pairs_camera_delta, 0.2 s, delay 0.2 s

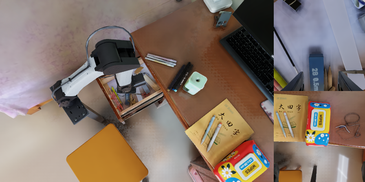R 318 305 390, 41 -7 91, 62 75 -22, 98. L -53 -15 1022, 3 7 100, 100 0 -3, 41. Camera 786, 0 -26 -96

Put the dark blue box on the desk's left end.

R: position x=+0 y=+0 z=+0 rotation rx=+0.0 ry=+0.0 rz=+0.0 grip=+1 | L: position x=-3 y=+3 z=+7 rotation rx=-0.2 ry=-0.8 rz=+0.1 grip=+1
